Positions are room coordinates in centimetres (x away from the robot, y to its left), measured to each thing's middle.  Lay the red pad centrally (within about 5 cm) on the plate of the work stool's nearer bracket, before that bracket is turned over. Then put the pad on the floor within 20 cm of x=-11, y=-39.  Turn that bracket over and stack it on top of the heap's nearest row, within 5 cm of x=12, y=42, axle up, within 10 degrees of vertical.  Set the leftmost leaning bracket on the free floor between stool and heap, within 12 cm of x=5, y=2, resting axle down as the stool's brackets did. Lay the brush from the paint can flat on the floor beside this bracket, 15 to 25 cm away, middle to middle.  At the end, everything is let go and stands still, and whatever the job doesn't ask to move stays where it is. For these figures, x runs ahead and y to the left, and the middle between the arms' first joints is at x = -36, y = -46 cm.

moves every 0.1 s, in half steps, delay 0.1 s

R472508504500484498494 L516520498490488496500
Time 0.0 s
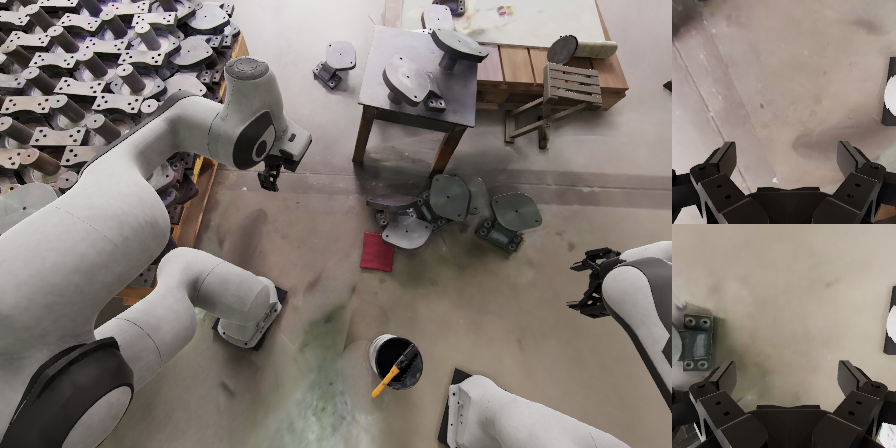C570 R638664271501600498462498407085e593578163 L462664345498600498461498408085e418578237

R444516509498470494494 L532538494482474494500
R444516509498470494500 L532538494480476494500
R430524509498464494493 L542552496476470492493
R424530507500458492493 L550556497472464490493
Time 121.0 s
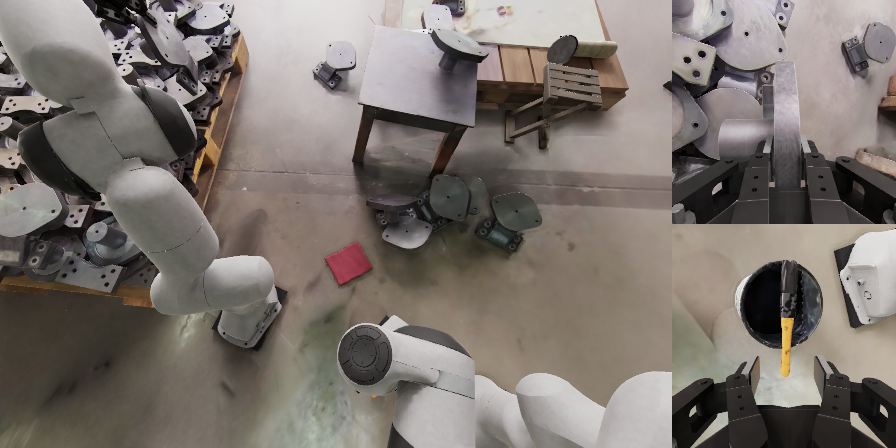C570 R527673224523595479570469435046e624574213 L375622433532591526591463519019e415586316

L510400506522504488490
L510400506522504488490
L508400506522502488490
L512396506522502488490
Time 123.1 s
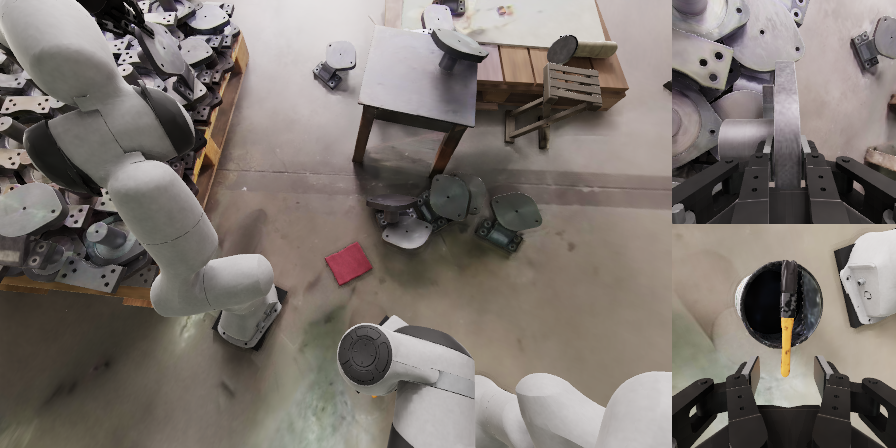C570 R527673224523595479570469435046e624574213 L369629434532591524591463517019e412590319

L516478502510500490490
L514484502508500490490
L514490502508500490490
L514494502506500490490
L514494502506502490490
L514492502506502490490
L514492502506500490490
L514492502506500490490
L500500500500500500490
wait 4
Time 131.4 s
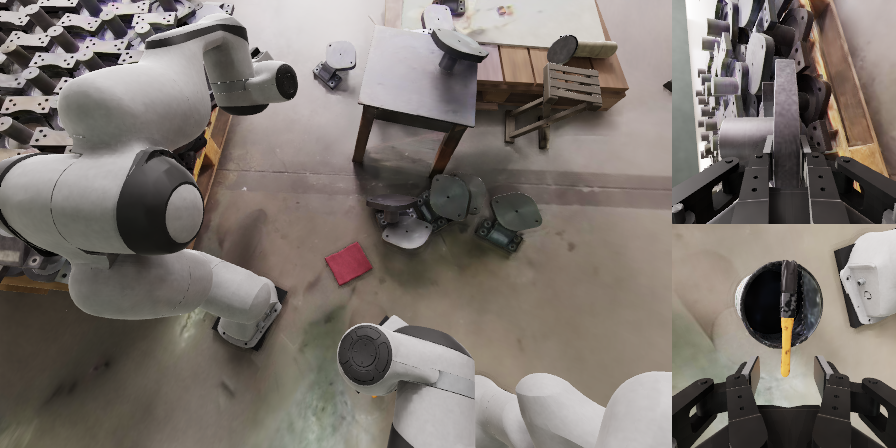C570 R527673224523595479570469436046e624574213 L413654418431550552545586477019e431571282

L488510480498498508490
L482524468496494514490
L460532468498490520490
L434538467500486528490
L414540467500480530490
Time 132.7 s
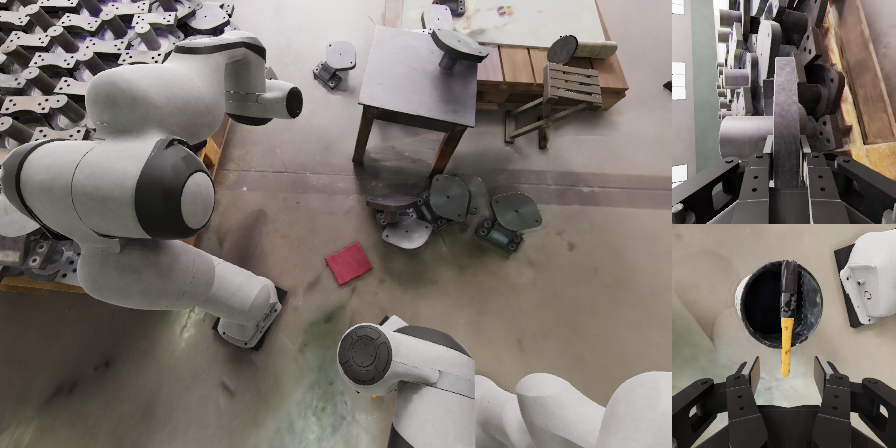C570 R527673224523595479570469436046e624574213 L408659418423538552534592483019e433572288

L394534481498484520490
L398540477500484526490
L404544475502484532490
L404548473504484544490e519520564
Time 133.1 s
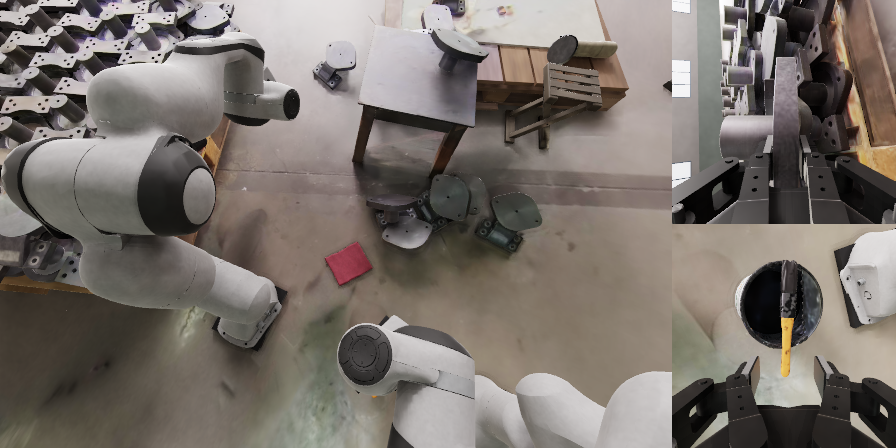C570 R527673224523595479570469436046e624574213 L406659418423536552533593485019e434573290

L402550473509482554490
L408552469507482556490
L416548467507482554490
L422542465504484546490e525530570
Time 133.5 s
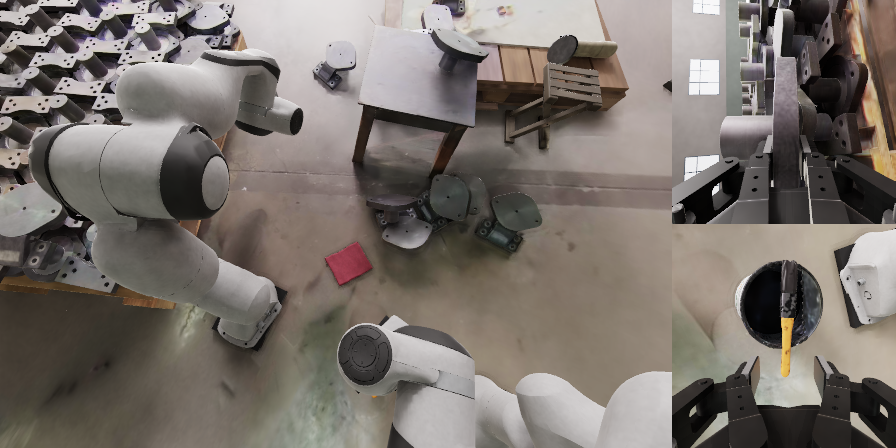C570 R527673224523595479570469436046e624574213 L403663419417522552520598491019e437575296

L420542465505486548490
L420538467502486538490
L420528469500486530490
L412520473498486522490
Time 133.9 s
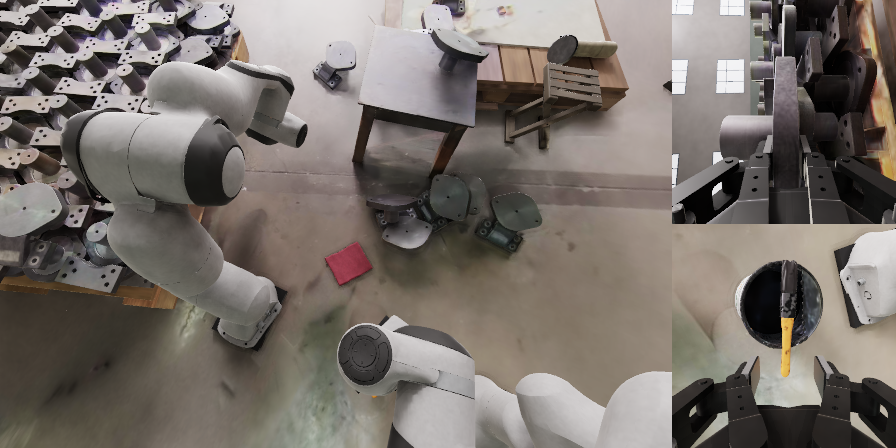C570 R527673224523595479570469436046e624574213 L402667419415509552507600495019e440577302

L404516479498486518490
L392516483498486518490
L384516489496486518490
L378516493496486516490
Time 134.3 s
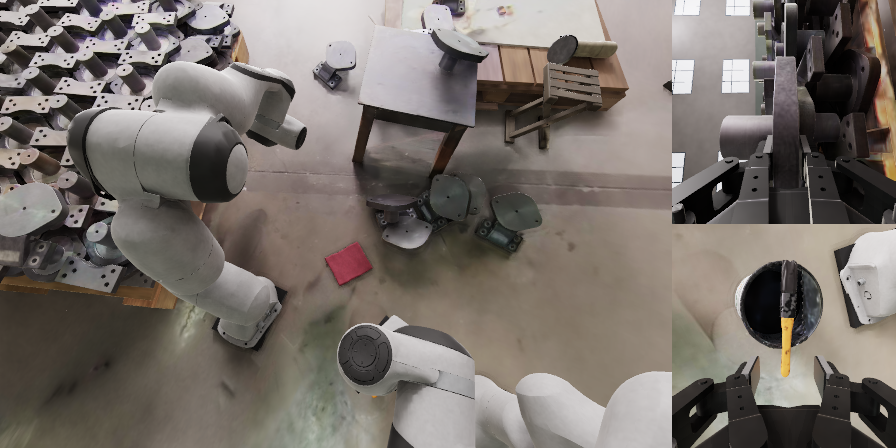C570 R527673224523595479570469436046e624574213 L401667419415507553506600496019e441578303

L368514501496486516490
L360514507496486516490
L362514511496484516490
L354514514496484516490e483526552
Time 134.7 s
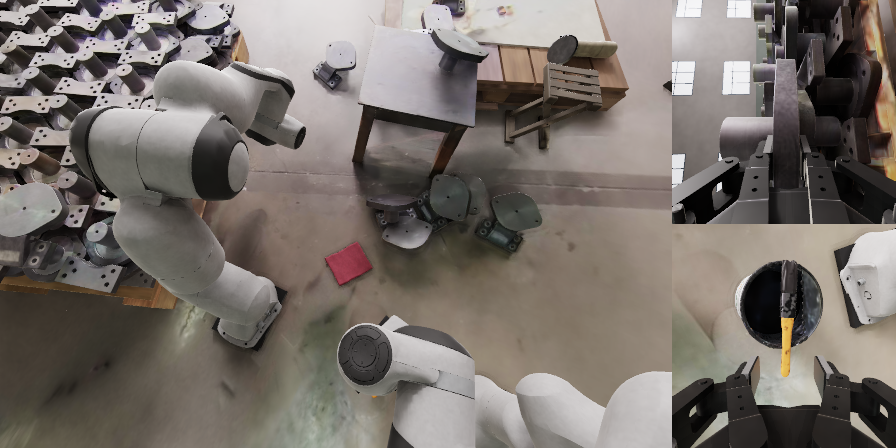C570 R527673224523595479570469436046e624574213 L401668421416507553507600497019e441578304

L358514516496484518490
L358514512496482518490e485526554
L354518514494484520490
L358516508494482520490
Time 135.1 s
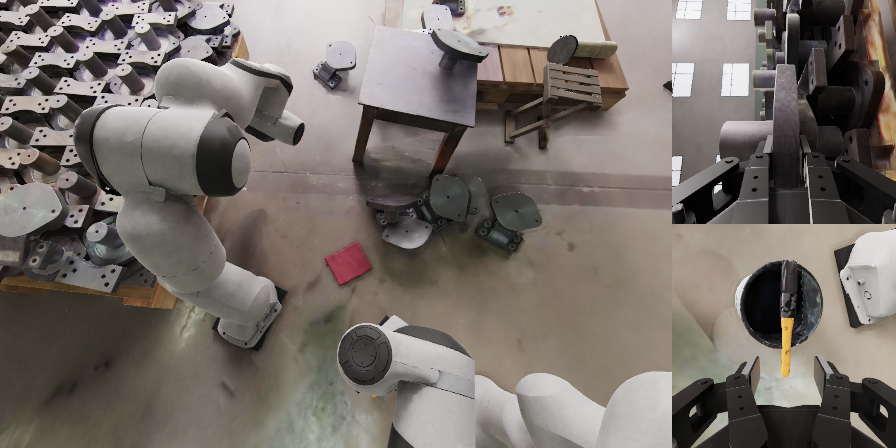C570 R527673224523595479570469436046e624574213 L400667426416507555507600497019e441579306

L360516503494482518490e483526550
L354518504494482520490
L356516494494480520490
L354518490492480520490e478524544
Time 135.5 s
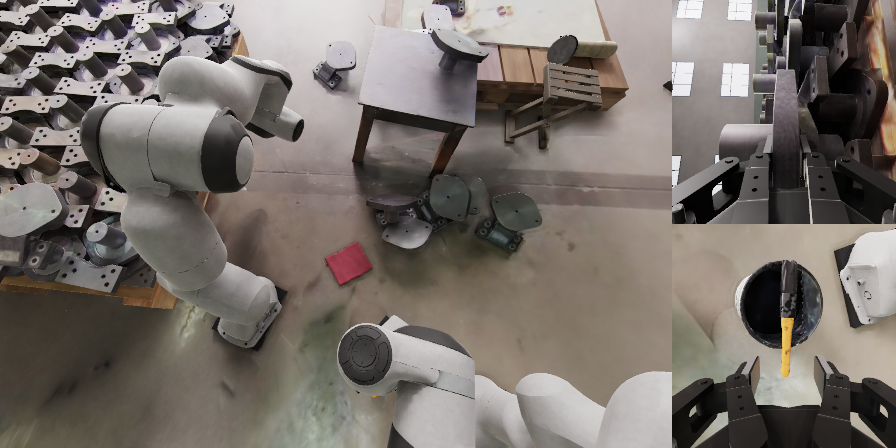C570 R527673224523595479570469436046e624574213 L400667428417508555508600498019e442580308

L356518488492482522490
L358518482492480520490
L358516474492480520490
L360514469492478518490
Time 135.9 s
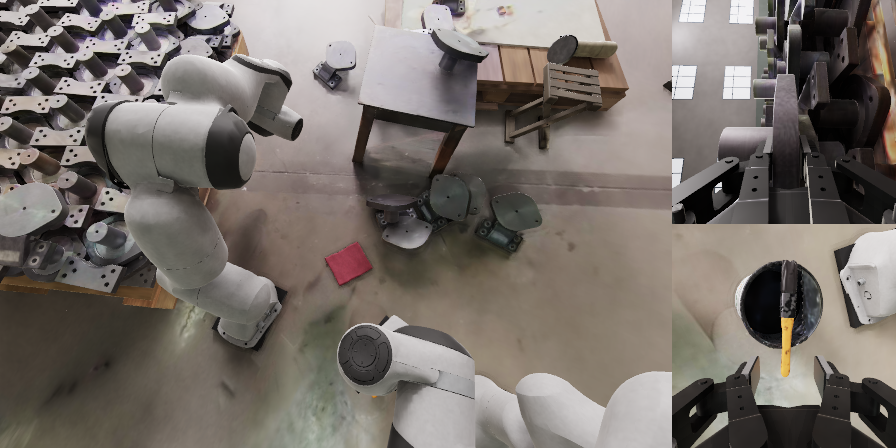C570 R527673224523595479570469436046e624574213 L399668431417506556506600498019e442581310

L360514465492478518490
L362514463492478518490
L362514461492478516490
L362514461492478516490
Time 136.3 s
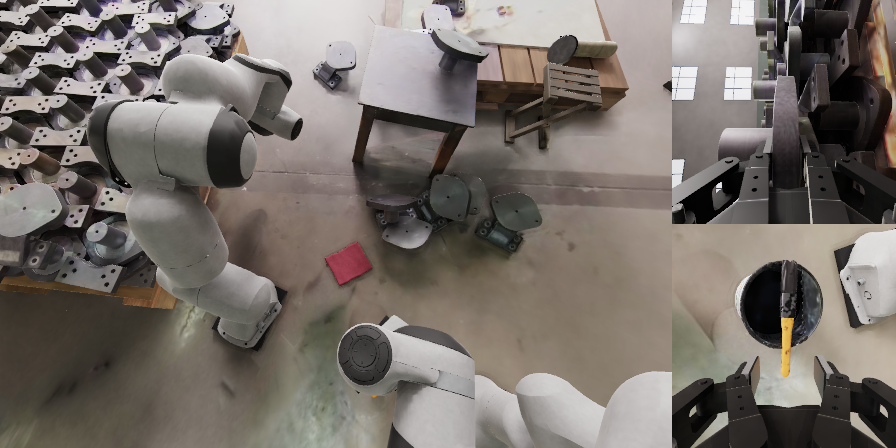C570 R527673224523595479570469436046e624574213 L399668431417506556506600498019e442582310

L362514459492478516490
L362514459492478516490
L362514459492478516490
L500500500500500500490
hold
L500500498
L500502496
L500504496
L500504494
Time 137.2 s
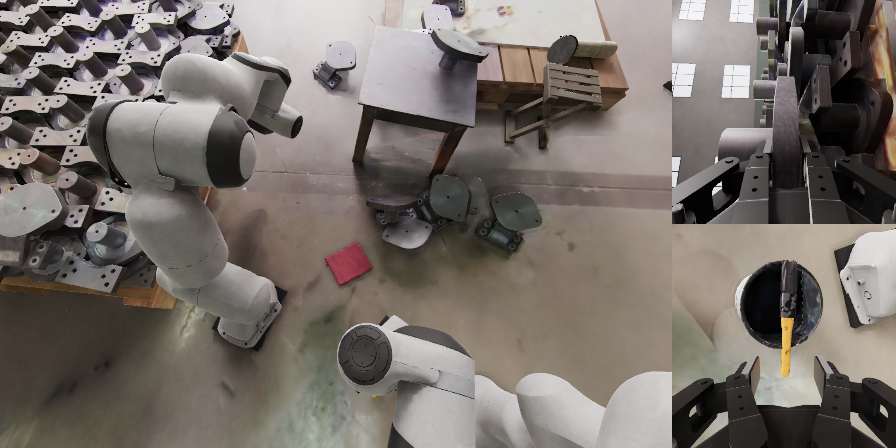C570 R527673224523595479570469436046e624574213 L399667432417507556508600500019e442582310

L500504494
L498510490496506508490
L496518486498512510490
L494524482498516514490
L492530476498520516490
L492528476498516514490
L486528476498514512490
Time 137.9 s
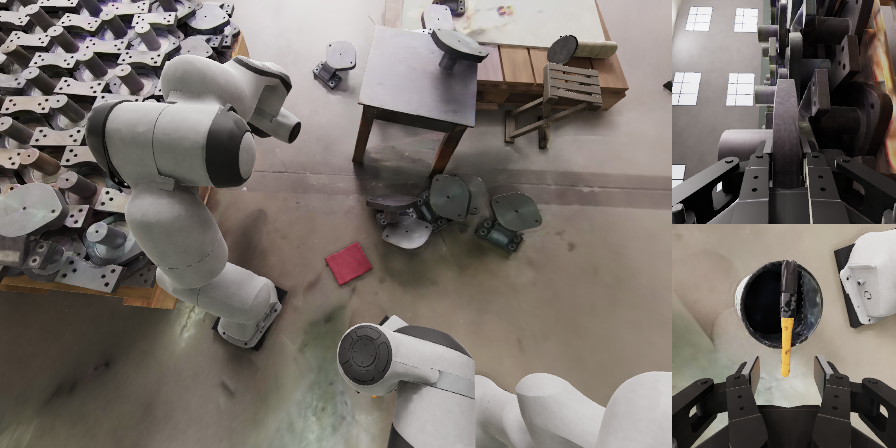C570 R527673224523595479570469436046e624574213 L399668432420504561504600500019e441581310

L480528474496512512490
L478528474496510510490
L474526476496506508490
L468524478496504508490
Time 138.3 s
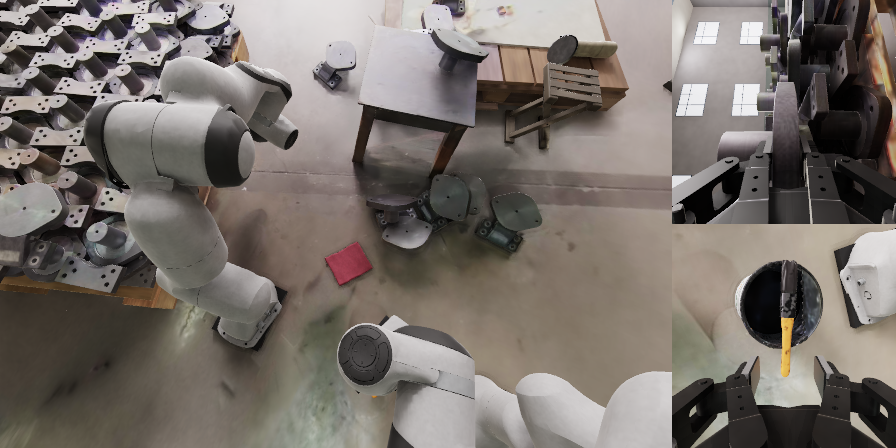C570 R527673224523595479570469436046e624574213 L399669432423502564502600500019e441581310

L464522478496502506490
L464522478496502506490
L464522478496502506490
L464522478496500506490
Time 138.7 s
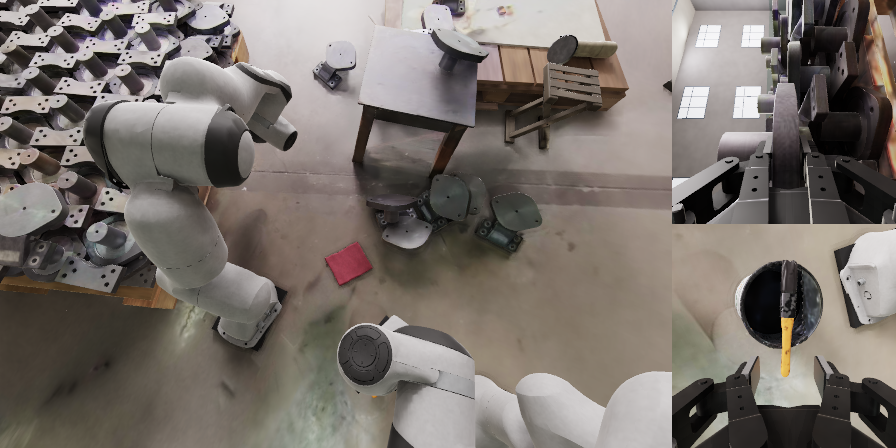C570 R527673224523595479570469436046e624574213 L399669432424501565501600500019e441581310

L464522478496500506490
L464522478496500506490
L464522478496500506490
L464522478496500506490
L464522478496500506490
L466524474496500506490
L460524472496498506490
L450526467494496506490
L442528461494494506490
L430530455494492506490
L417530447492490506490
L407530443492488506490
L399530441492486506490
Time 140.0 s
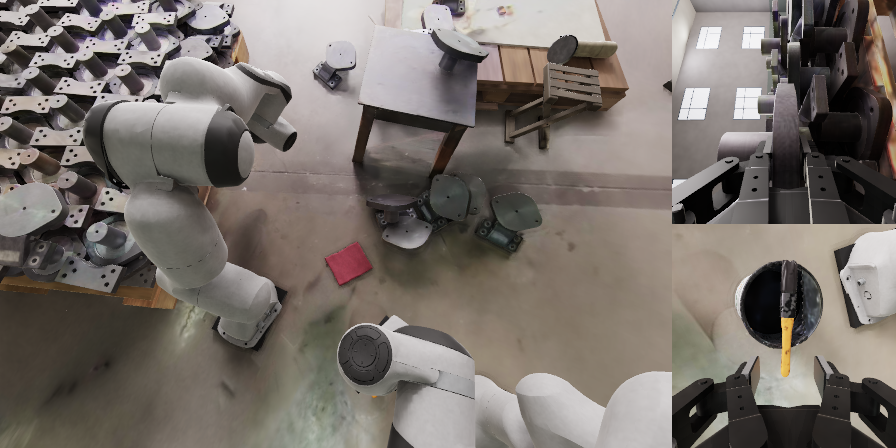C570 R527673224523595479570469436046e624574213 L399669432424501565501600500019e441581310

L391530439494484506490
L385528437494482506490
L381528435494482508490
L381528435494480508490
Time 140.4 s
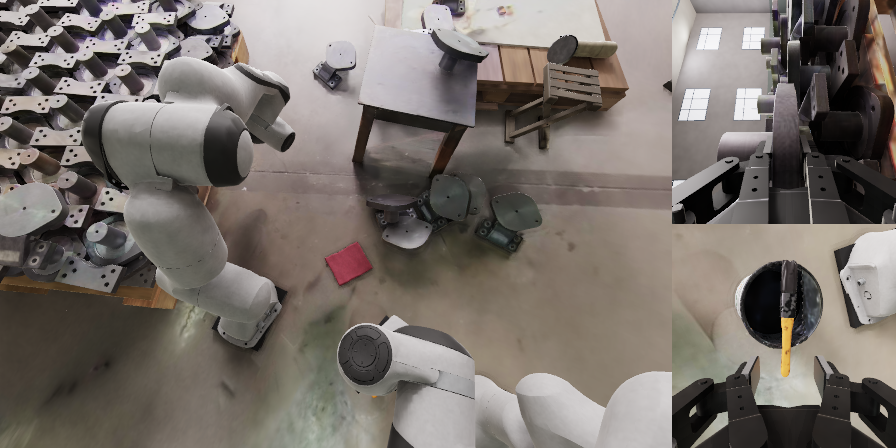C570 R527673224523595479570469436046e624574213 L397669432424501565501600500019e440581310

L381526433494480508490
L379524431494478508490
L371524429494476508490
L369524431494476508490
L367524431494476508490
L365524431494476508490
L365522431494476508490
L363522431494476508490
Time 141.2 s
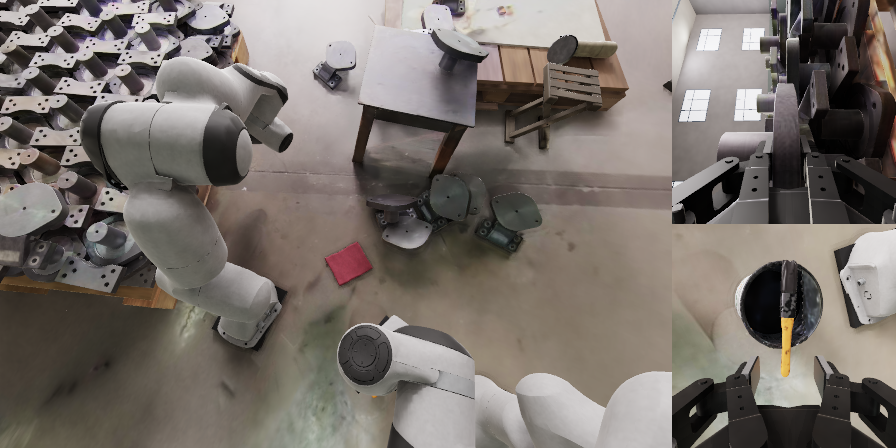C570 R527673224523595479570469436046e624574213 L397670432425501566500600499019e440581310

L363522431494476508490
L361522431494476508490
L361522431494476508490
L361522431494476508490
L361522431494476508490
L361522431494476506490
L361522431496476506490
L359522431496476506490
L500500500500500500490
hold
L500500498
L498502496
L498502494
L496504492
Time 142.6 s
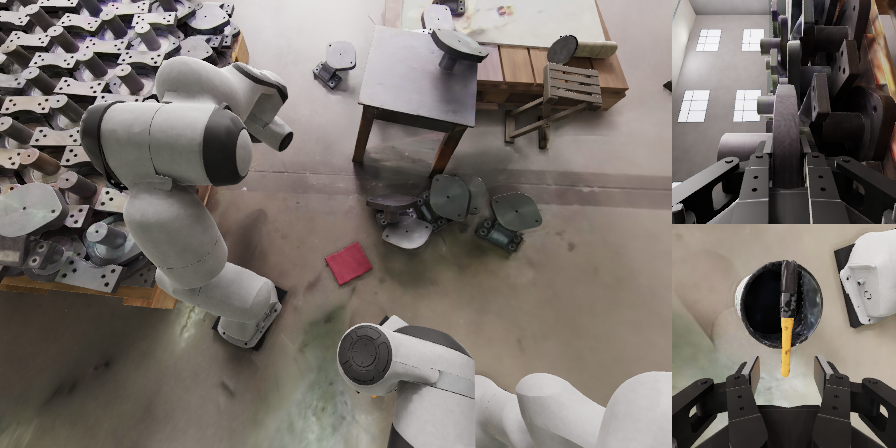C570 R527673224523595479570469436046e624574213 L397669433425501566501600499019e440581310

L496504492
L496508490
L496514486
L496540474494498500490
L494564462490496498490
L493588448484496496490
L493612436480494494490
L493614438480494494530
L493616440480494492530
L493612444482494492530
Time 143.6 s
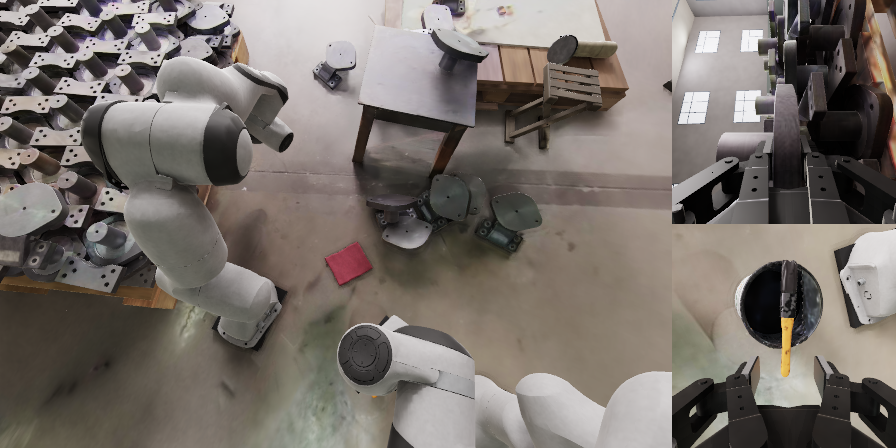C570 R527673224523595479570469436046e624574213 L398670432425501566500600498028e440582310

L491612442482494492521
L491612438482494492512
L493612434482494492500
L507612422482494492500
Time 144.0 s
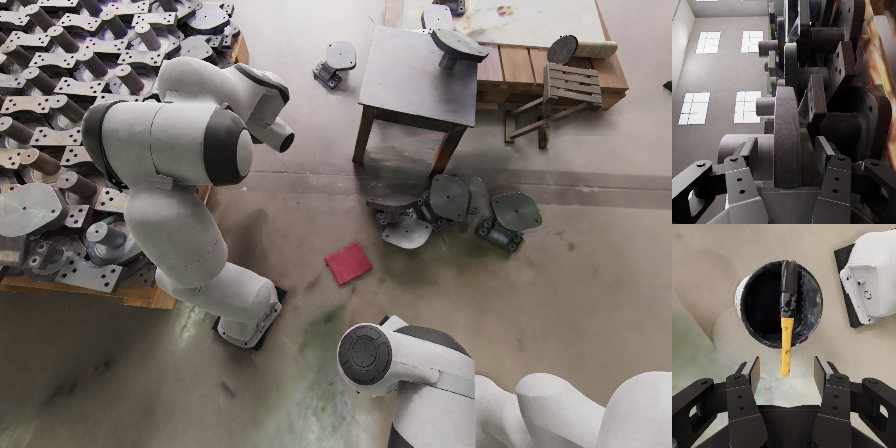C570 R527673224523595479570469436046e624574213 L398670433425501566500600498049e440581310

L519610410482494492500
L529608400482494492500
L521604406482494492500
L519600406482494494500
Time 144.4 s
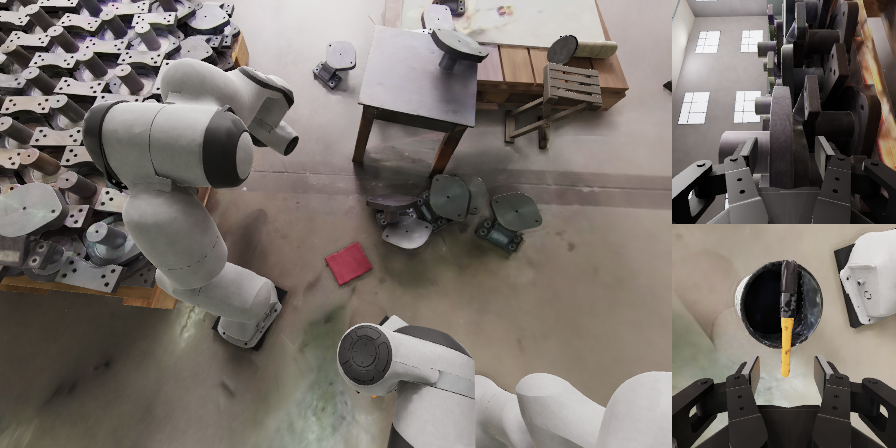C570 R527673224523595479570469436046e624574213 L403671429425502566500600498049e441581309

L515598406482494494500
L511600408482494494500
L509600410480494494500
L507600414480494494500
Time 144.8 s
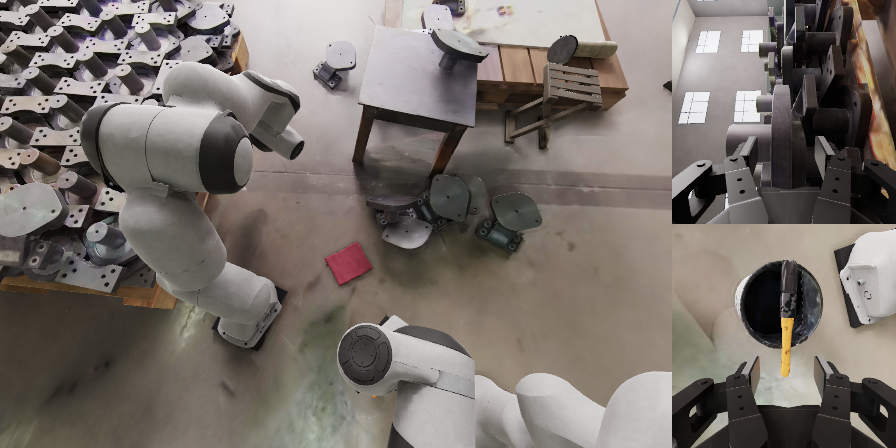C570 R527673224523595479570469436046e624574213 L407671426425502566501600498049e441580307

L505598416480494494500
L503596418482494496500
L503596418482494496500
L503598418480494496500
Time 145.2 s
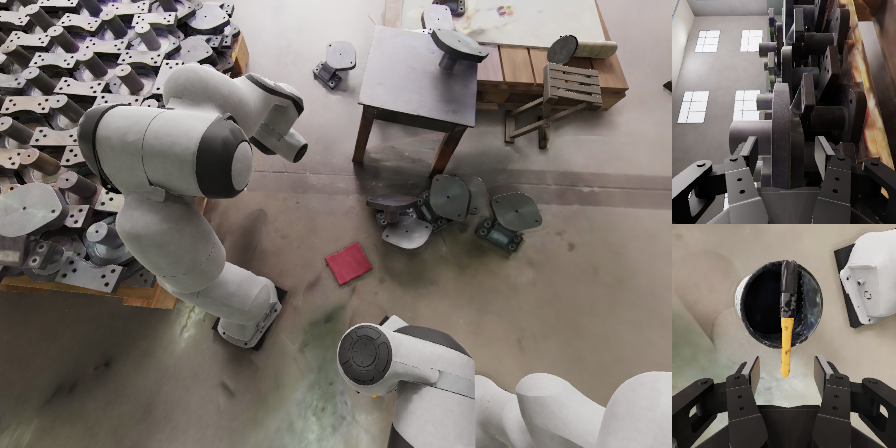C570 R527673224523595479570469436046e624574213 L409671423425502566501600498049e442579305

L499598422480494496500
L495598428480494496500
L491596432480494496500
L489598434480494496500
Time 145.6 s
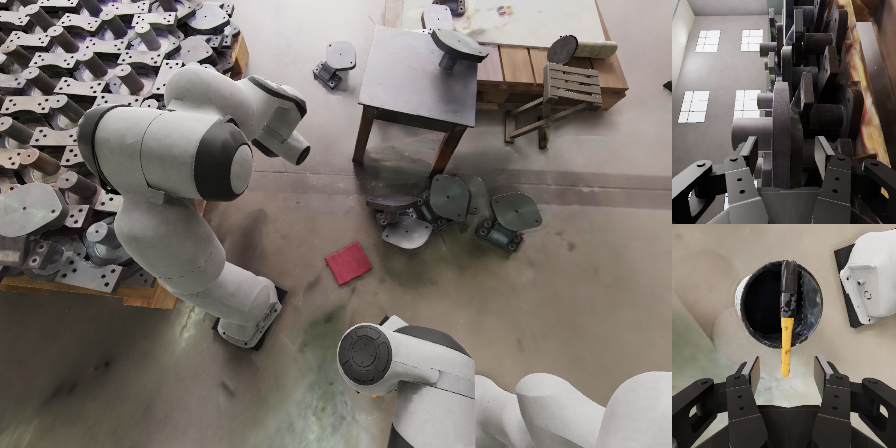C570 R527673224523595479570469436046e624574213 L410671422425502566501600498049e442579304

L487598434480494496500
L500500500500500500500
L500500500500500500500
L502490510
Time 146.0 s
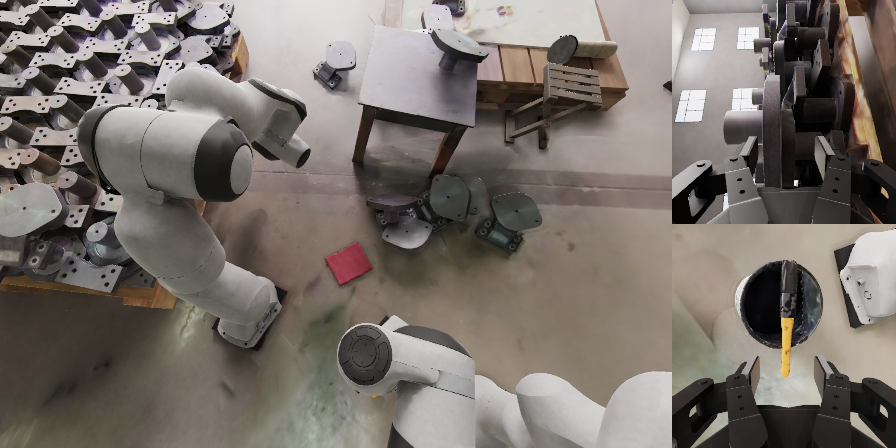C570 R527673224523595479570469436046e624574213 L410672420424502565501600498049e442578304

L500506502
L496520496
L496528494494500500500
L496528494494500500500
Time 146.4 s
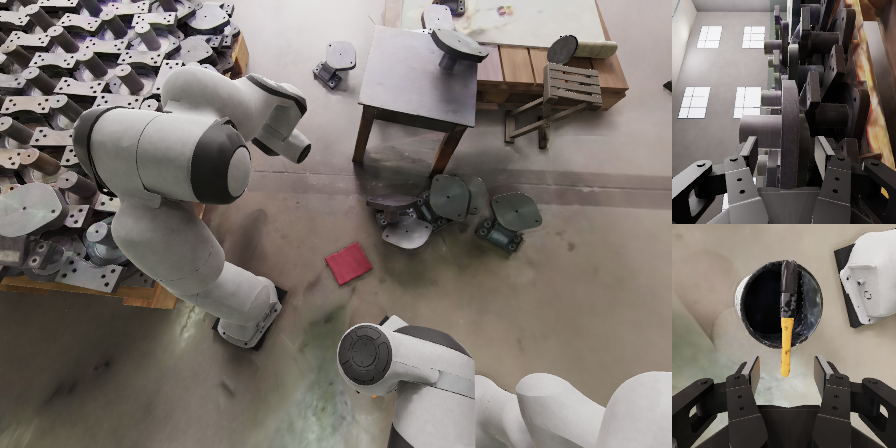C570 R527673224523595479570469436046e624574213 L410669421424501565502600500049e442578303

L496526494494500500500
L498520498
L498512500
L500504502
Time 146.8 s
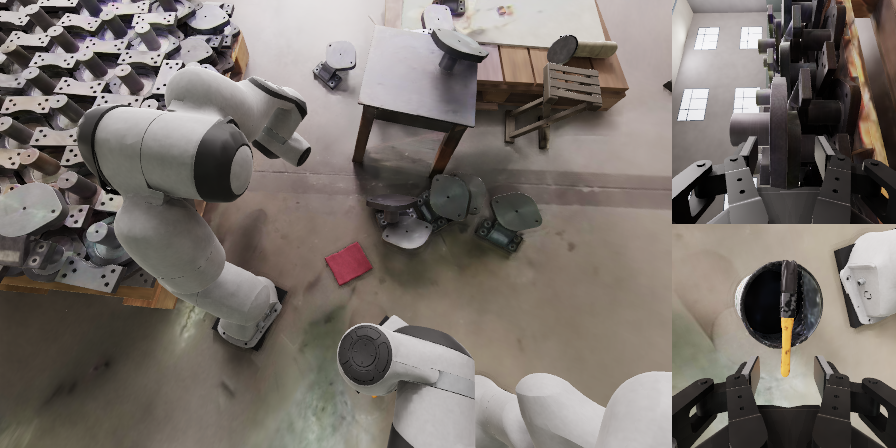C570 R527673224523595479570469436046e624574213 L410672420424502565501600498049e442579304

hold
L502498504
L502496504
L502496504
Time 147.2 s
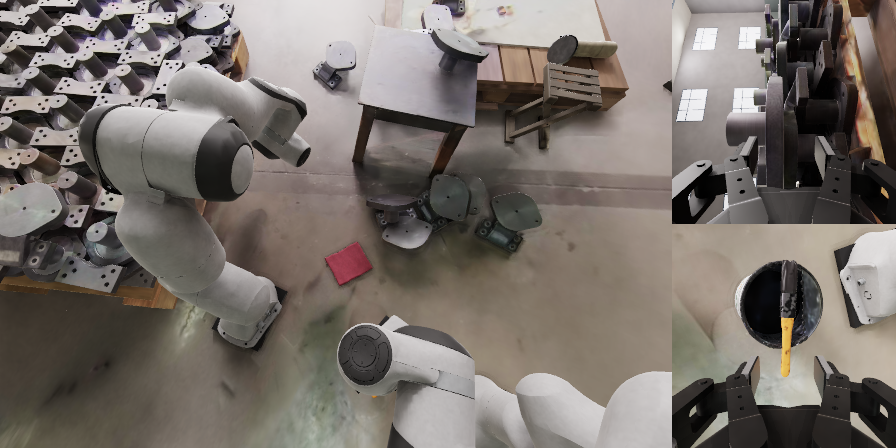C570 R527673224523595479570469436046e624574213 L410673420424503565501600497049e442579305

L500496502
L500496502
hold
hold
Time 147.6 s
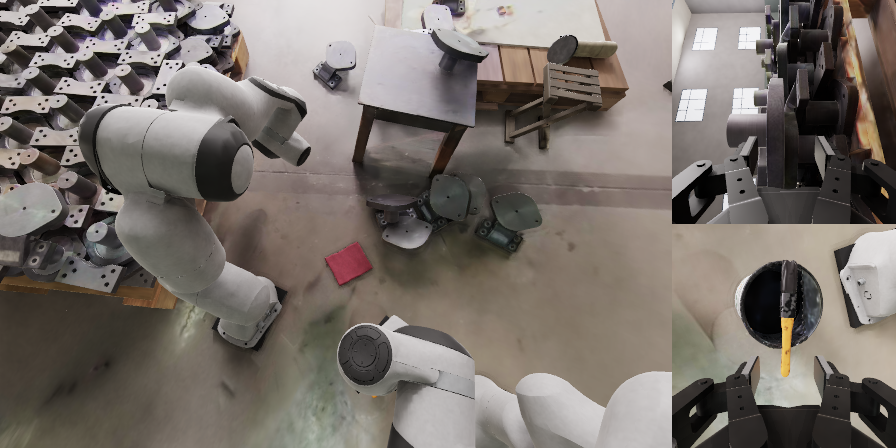C570 R527673224523595479570469436046e624574213 L410672421424503565502600498049e442578303

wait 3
L542496460488506498500
L581492421478512494500
L619486385468516494500
L637476361464520492500
L638472349462520494500
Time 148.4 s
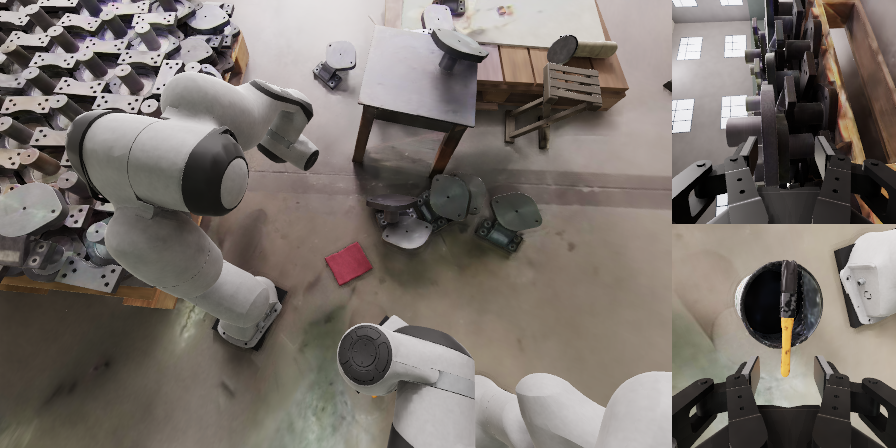C570 R527673224523595479570469436046e624574213 L425673411428514568505599485049e441575294

L630470345462520494500
L624474347464520494505
L624478353464520494505
L625484361466518496500
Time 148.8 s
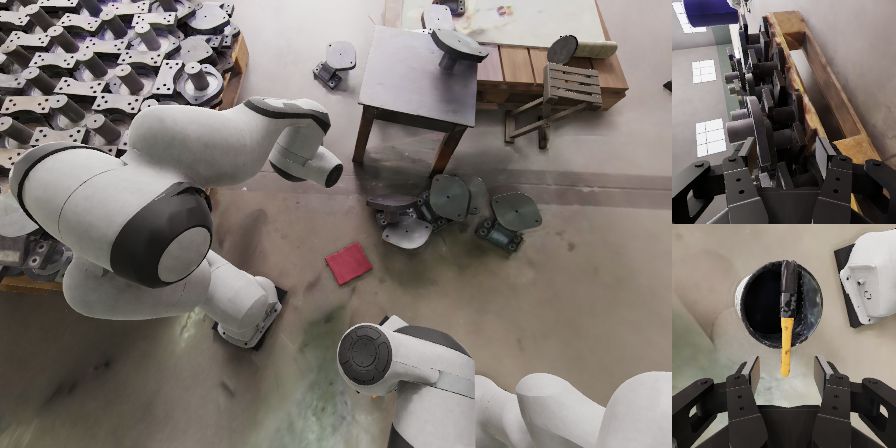C570 R527673224523595479570469436046e624574213 L447670391436531570509594466054e435571276

L625488367468518498500
L627496377472516500500
L625500383474514500500
L623504393478512502500
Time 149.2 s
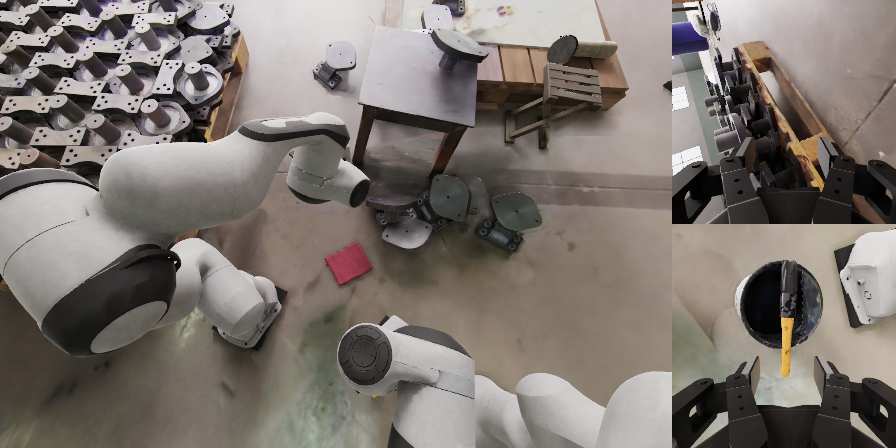C570 R527673224523595479570469436046e624574213 L469670372445546570509587451054e431570266

L625504401480510504500
L629506411482508506500
L633510417482506506500
L639518423484504508500
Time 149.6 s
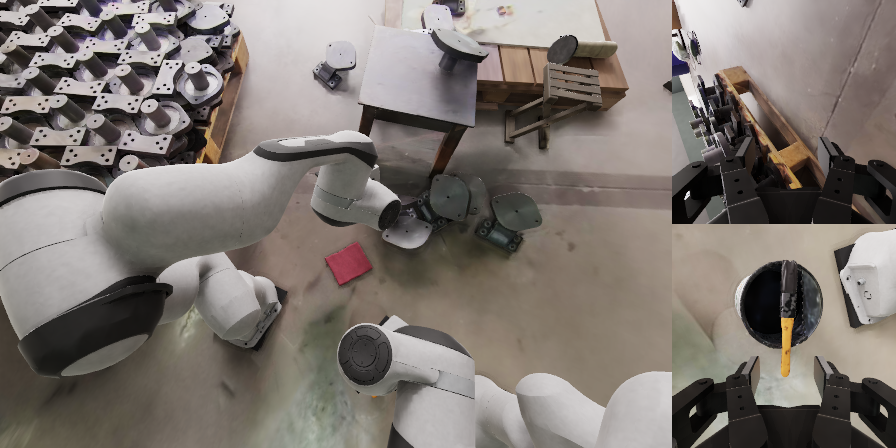C570 R527673224523595479570469436046e624574213 L490670357452554569508581442054e433570265

L643524426484502508500
L645530430486502510500
L649532430486500510500
L651534430486500510500
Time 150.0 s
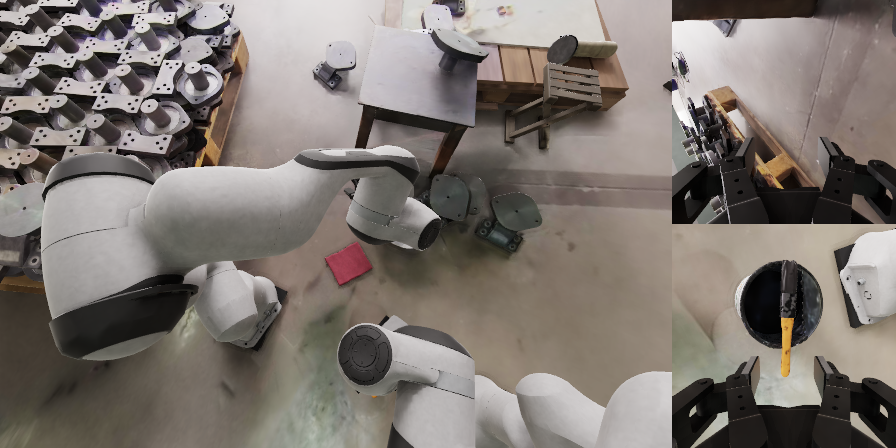C570 R527673224523595479570469436046e624574213 L511673345456560567506577436054e443571270

L653534428486500508500
L655534428486500506500
L653534428486498506500
L645538434488498506500
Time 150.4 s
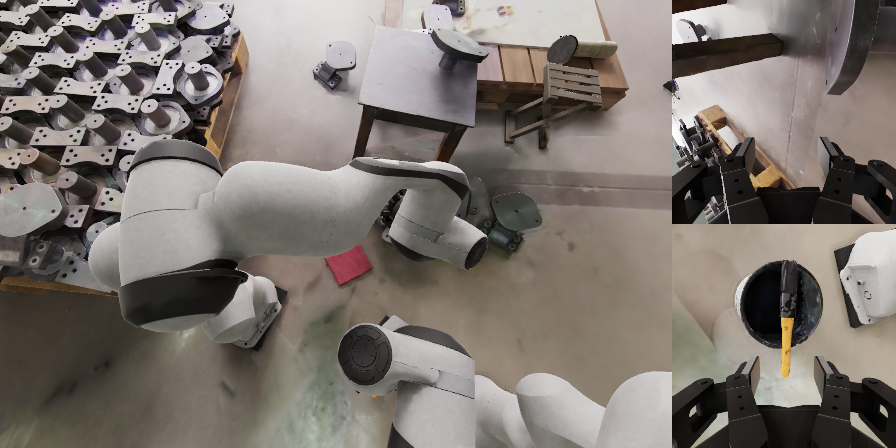C570 R527673224523595479570469436046e624574213 L534676333459565564503572430054e457575276

L637542441488496506500
L604554465490496506500
L572564487492494506500
L526572518494492506500
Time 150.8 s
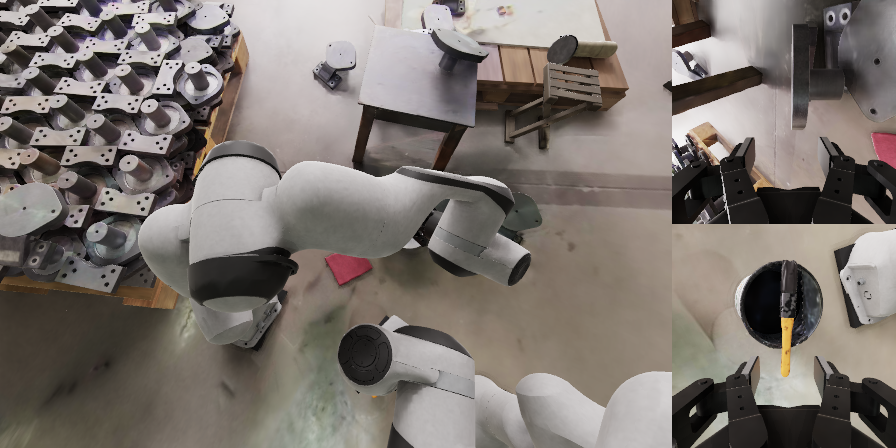C570 R527673224523595479570469436046e624574213 L552682325461569561502567426054e470581281

L494576542498492506500
L479566548500494504500
L477556550
L482536538
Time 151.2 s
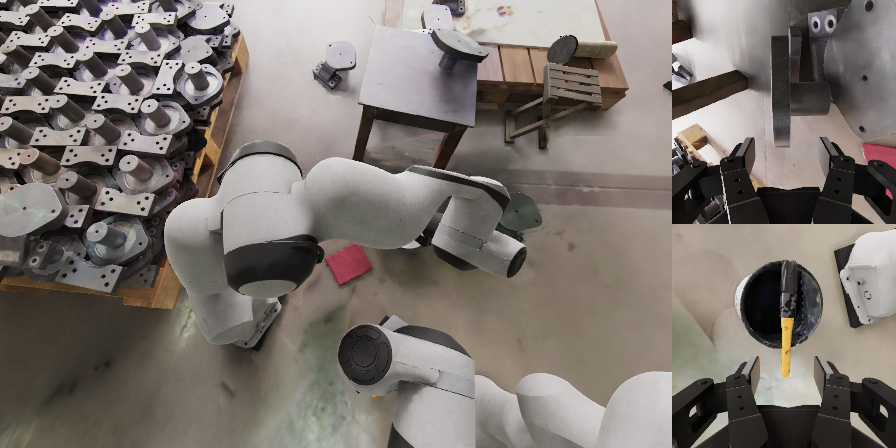C570 R527673224523595479570469436046e624574213 L552691330458570558502565424054e476585285

L486520524506500500500
L492510514506500500500
L494506510506500500500
L496506510506500500500
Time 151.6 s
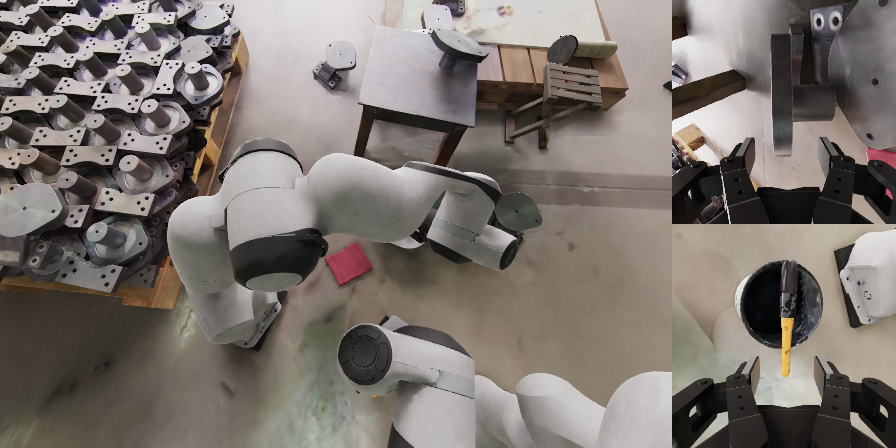C570 R527673224523595479570469436046e624574213 L551693332457570557503564424054e476585286

L496506510506500500500
L494508508
L494508504
L496506502
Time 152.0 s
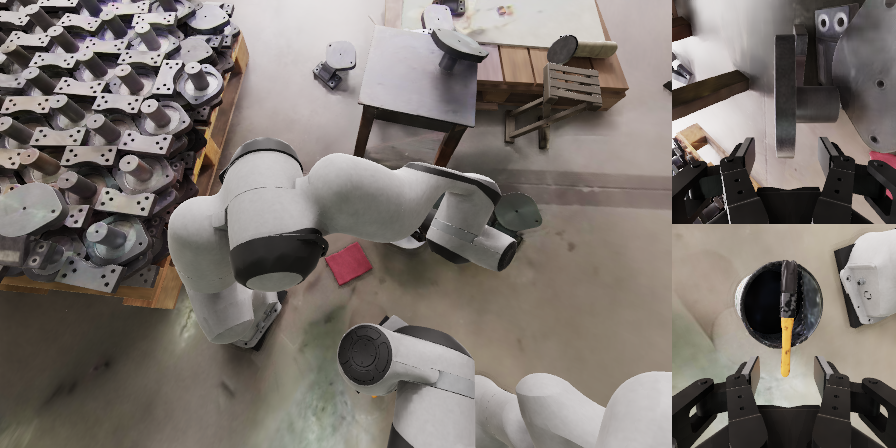C570 R527673224523595479570469436046e624574213 L550694333458568559503566425054e476585287

hold
hold
hold
hold
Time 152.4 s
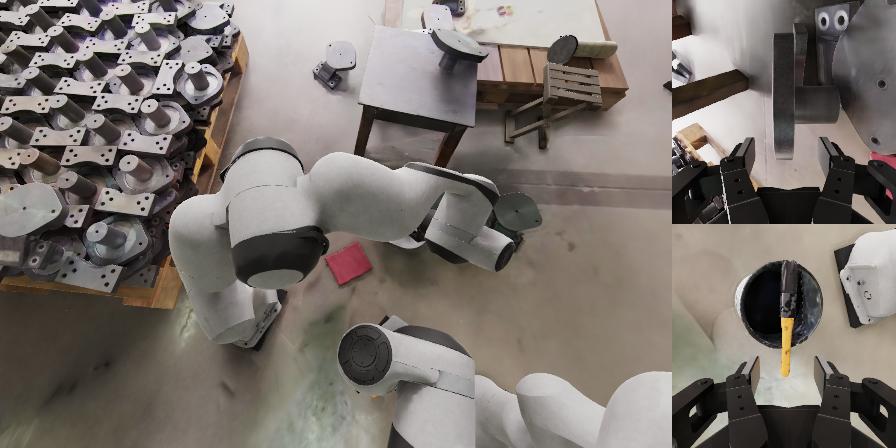C570 R527673224523595479570469436046e624574213 L550694333457568559503566425054e476586287

L494512516
L488528532498498502500
L480542542
L476552546
L478546540
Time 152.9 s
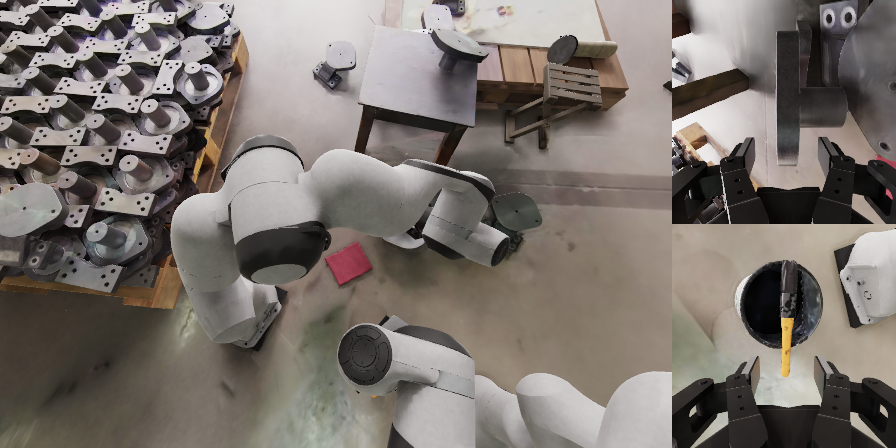C570 R527673224523595479570469436046e624574213 L548698338456568559503566425054e477587289

L482536528
L490520516
L496510506
hold
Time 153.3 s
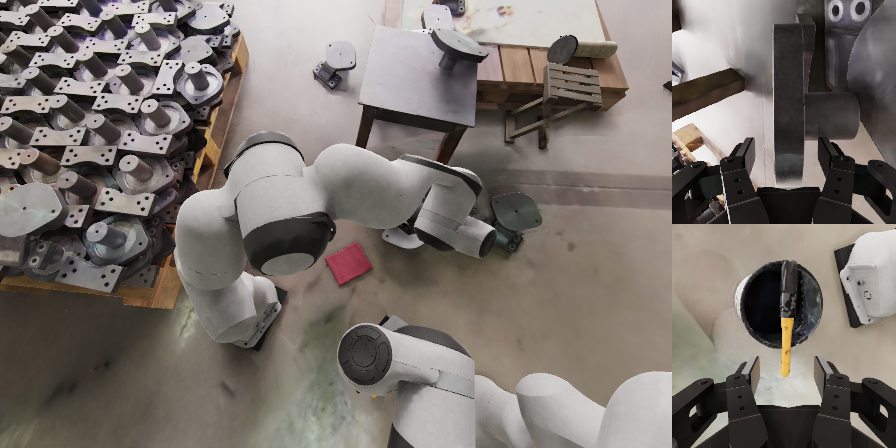C570 R527673224523595479570469436046e624574213 L545702341455568558503566425054e478588291

hold
hold
L500500502502500498460
L500500502502500498460
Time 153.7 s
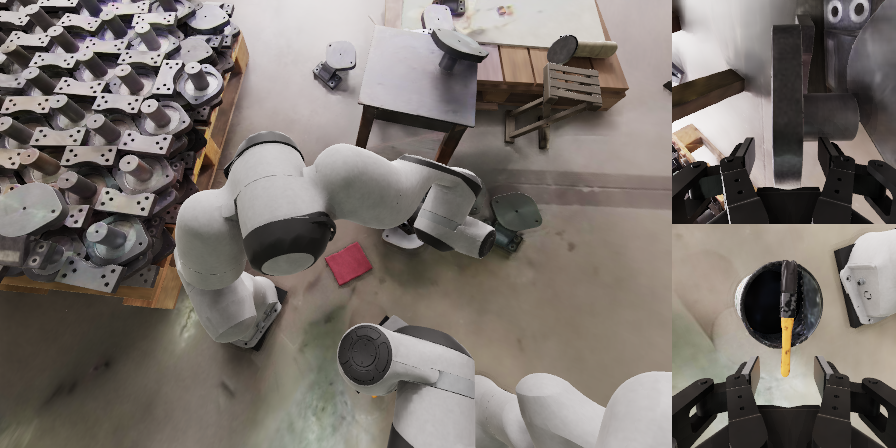C570 R527673224523595479570469436046e624574213 L546703341456569558503566425050e478588292

L500498502502500500460
L500498500500500500460
L500496498500500500469
L500496498500500500479
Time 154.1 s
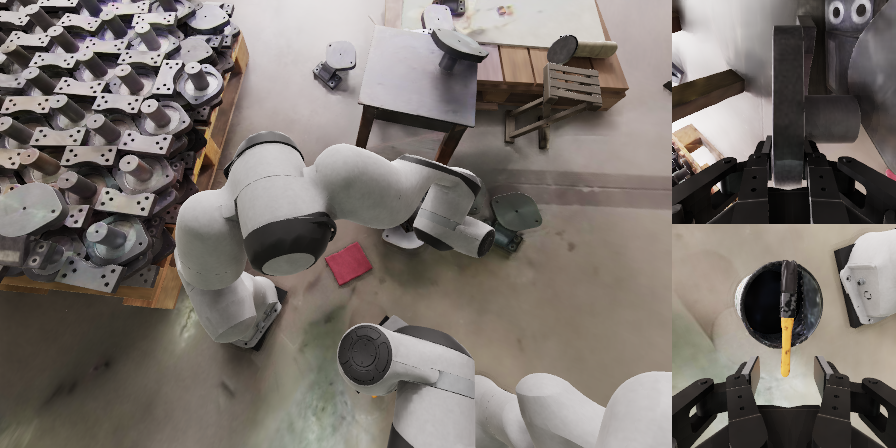C570 R527673224523595479570469436046e624574213 L546703341456568558503566425019e478588291

L502472504504500500481
L504448510508502500481
L504426514510502500481
L504402518514502500490
L504396530506502500490
L504392540498502500490
L503386556484502498490
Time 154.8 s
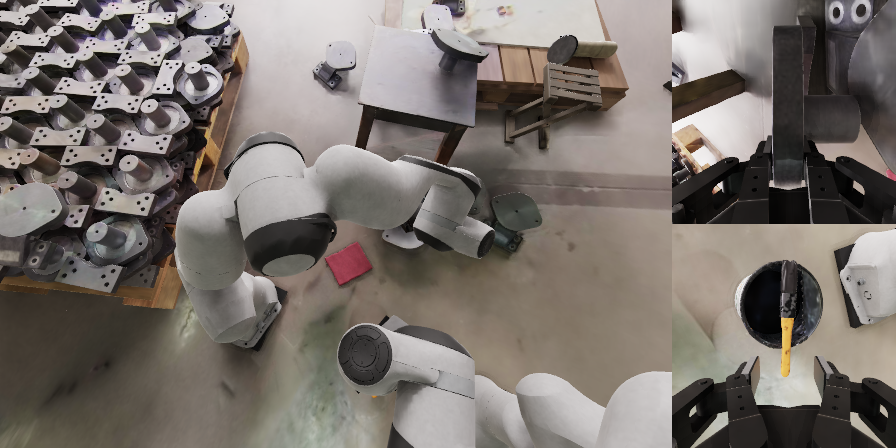C570 R527673224523595479570469436046e624574213 L546703342456569558503565424019e477588292

L501382568476502498490
L501384564480500498490
L501388562482500498490
L501392554486500500490
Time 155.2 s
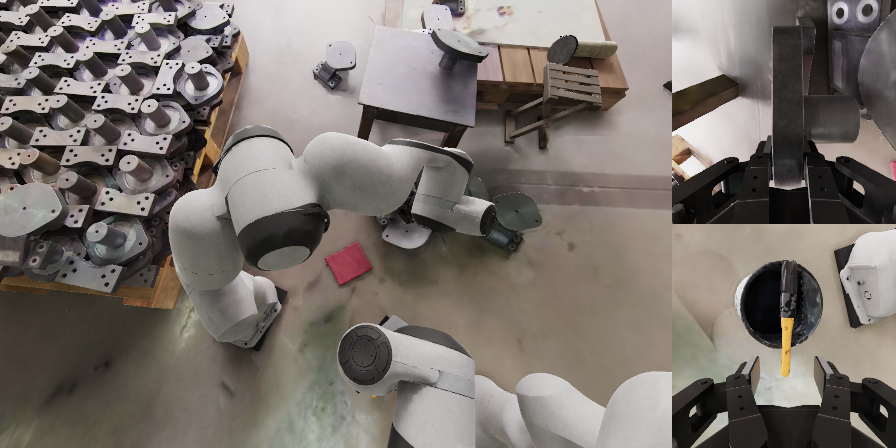C570 R527673224523595479570469436046e624574213 L545700347457577548503554416019e474586293

L501394550488500500490
L501396548490500500490
L500398544492500500490
L500398544494500500490
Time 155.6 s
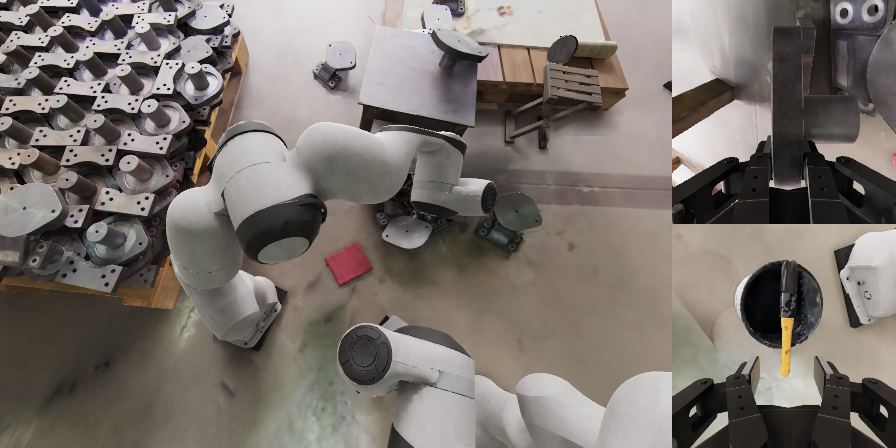C570 R527673224523595479570469436046e624574213 L545699351458581541503547412019e473586295

L500398544492500500490
L500398544492500500490
L500400540
L500402534
